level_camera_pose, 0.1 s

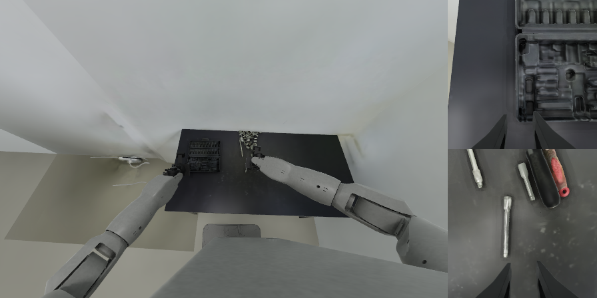R 172 872 345, 5 95 30, 98 0 -17, 23. L -254 898 338, 1 85 52, 100 0 -1, 22. Base. Head 0 63. Camera 976, -1 89 46, 100 1 0
R543718336505595530598500483023 L436724335501585552600500499022 B500500500 E500500

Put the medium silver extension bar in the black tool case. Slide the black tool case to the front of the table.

R540723334507595531598499481022 L437724335501585552600500498023
